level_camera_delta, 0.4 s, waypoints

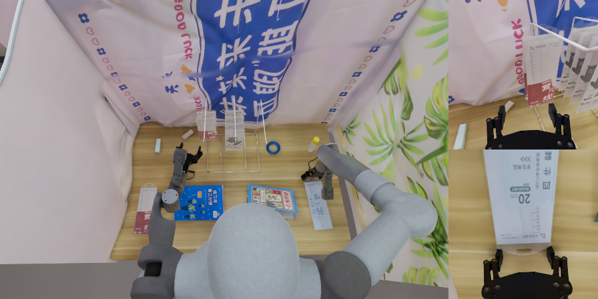R 410 1199 365, 0 100 -4, -99 -1 -11, 71. L -149 1016 439, 19 27 95, 98 2 -20, 71. Camera 1211, -1 92 39, 100 1 0

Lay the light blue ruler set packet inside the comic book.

R503501490500500500499
